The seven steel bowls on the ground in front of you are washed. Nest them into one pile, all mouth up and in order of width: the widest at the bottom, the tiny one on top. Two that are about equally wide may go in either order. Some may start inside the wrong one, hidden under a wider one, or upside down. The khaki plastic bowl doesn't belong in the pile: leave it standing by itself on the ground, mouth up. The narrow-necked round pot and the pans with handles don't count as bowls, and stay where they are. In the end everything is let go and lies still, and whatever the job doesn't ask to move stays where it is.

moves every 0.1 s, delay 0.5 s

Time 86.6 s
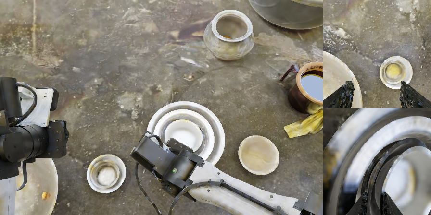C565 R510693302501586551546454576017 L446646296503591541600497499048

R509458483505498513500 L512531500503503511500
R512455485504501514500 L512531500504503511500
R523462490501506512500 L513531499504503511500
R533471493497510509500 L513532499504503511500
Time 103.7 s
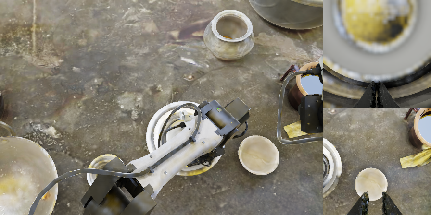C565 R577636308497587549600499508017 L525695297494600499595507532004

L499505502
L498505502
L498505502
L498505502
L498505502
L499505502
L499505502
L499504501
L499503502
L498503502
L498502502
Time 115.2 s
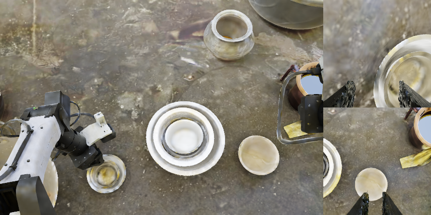C565 R577636308497587549600500508017 L456702299535593493558473423045

L503500501
L503498501
L503498501
L503498501
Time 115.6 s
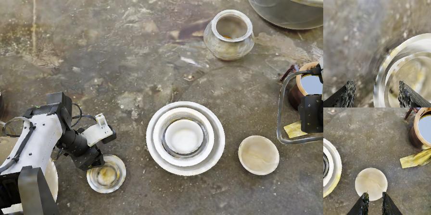C565 R577636308497587549600500508017 L456704298536593489557469424045

L503498501
L503498501
L503498501
L502498501
L501498501
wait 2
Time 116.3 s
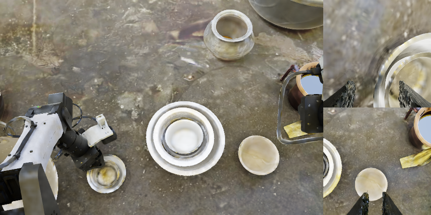C565 R577636308497587549600500508017 L456705298536592488557468425045

hold
L500499500500501500460
L500499500500500500460
L500499501500500500476
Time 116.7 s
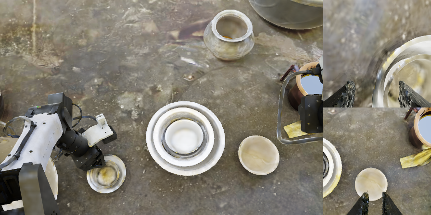C565 R577636308497587549600500508017 L457705298538592489557467425045

L499501501500500501491
L498501502501500502491
L497502502501501502491
L497496502
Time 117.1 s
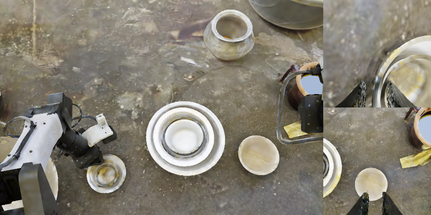C565 R577636308497587549600500508017 L457705298538592489556467424016

L497491502
L497479502
L497469502
L504460501501499502492
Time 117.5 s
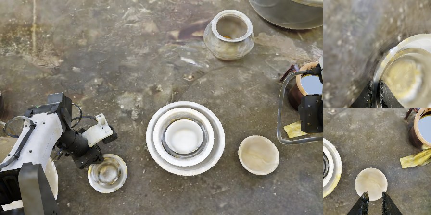C565 R577636308497587549600500508017 L458704298540591488556466425009

L511455499
L522458500500497501492
L532463502499497501492
L538468503499495500492
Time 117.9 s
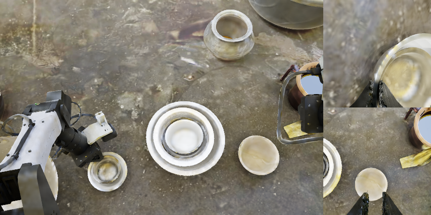C565 R577636308497587549600500508017 L458702299540591489556466424008

L538469505499494499492
L538469508500492499492
L538468510501492499492
L539470510501492499492
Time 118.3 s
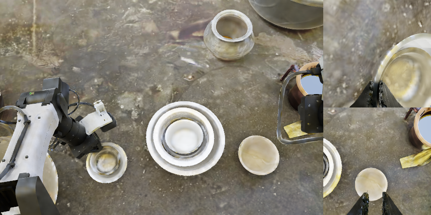C565 R577636308497587549600500508017 L460691303538592492557470423008

L539473510501492498492
L540478511500492498492
L541483513500492498492
L542490515500492498492
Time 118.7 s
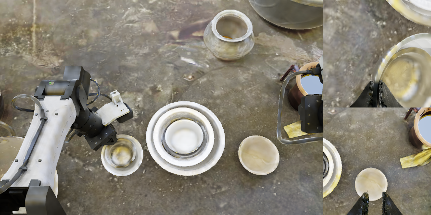C565 R577636308497587549600500508017 L471684307538592493558471424008

L543496517500492499492
L542502520501492499492
L542505524503492498492
L538509527506492498492
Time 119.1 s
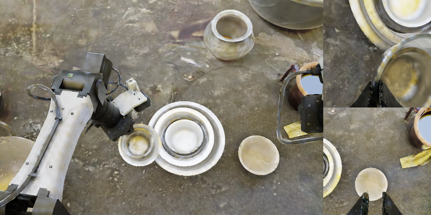C565 R577636308497587549600500508017 L483676311539592499561473425008

L534510529508493498492
L525506526508494498492
L522505526509495499492
L519504525509496499492
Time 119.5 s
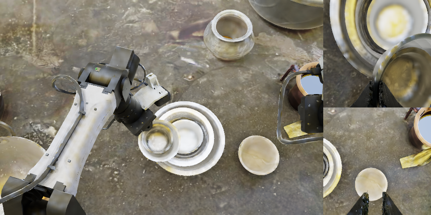C565 R577636308497587549600500508017 L495676313539592496564470429008

L519504524509497499492
L518504523509497499492
L516502522509497499492
L516502521509498499492
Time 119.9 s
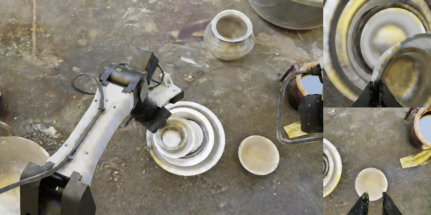C565 R577636308497587549600500508017 L503680316540591498566469432008

L513501518509498500492
L511502514507498501492
L509502510505498501492
L507503508504498502492
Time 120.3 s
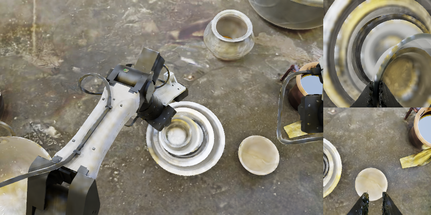C565 R577636308497587549600500508017 L506682319541591500567469433008

L507503508504498502492
L506503508504499502492
L506502509504499501492
L506502509504499501492
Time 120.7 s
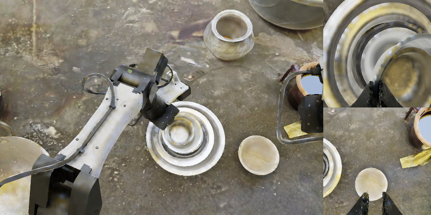C565 R577636308497587549600500508017 L508683320542591501567470433008

L506501509505499501492
L506500509505499501492
L506500509505499501492
L506500509505499501493
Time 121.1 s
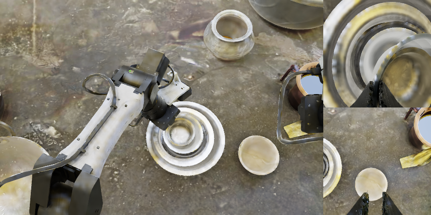C565 R577636308497587549600500508017 L508684320541591501568470433008

L506500509505499501492
L506500509505499501492
L505500509505499501492
L504499508504499500492
L502499507
L501500505
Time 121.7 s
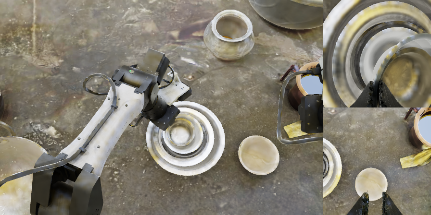C565 R577636308497587549600500508017 L508684320541591501568470433008

L501499505
L501499504
L501499504
L501499504
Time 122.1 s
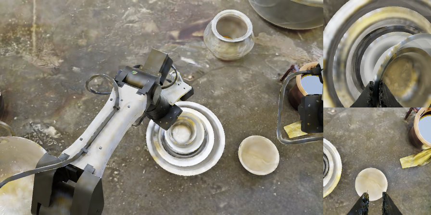C565 R577636308497587549600500508017 L509684321540591503568472433008

L501499504
L501499504
L501499504
L501500504
L501499503
L500499502
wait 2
L501501501499500499493
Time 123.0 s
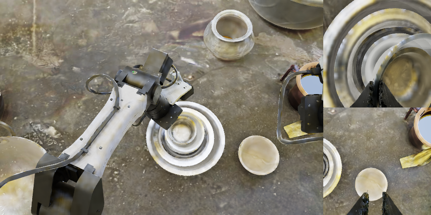C565 R577636308497587549600500508017 L510684321540591504569473433008

L501503502497501497493
L502508502494502495493
L503511500491504492493
L503512497490504492493
L501509496491503493493
L501506494492503494493
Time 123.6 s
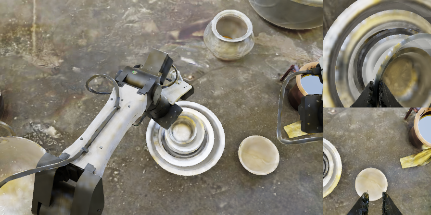C565 R577636308497587549600500508017 L510685322540591504569473433008

L501501494494503494493
L501502494494502495493
L499503494494502496493
L499504494494501497493
